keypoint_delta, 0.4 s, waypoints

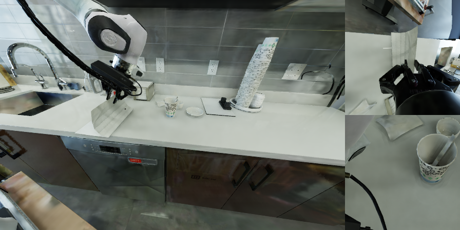R -297 219 478, -52 86 3, -85 -52 9, 30. Camera 374, 2 53 85, 100 -3 0

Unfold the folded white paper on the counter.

R587518499447468500501495495
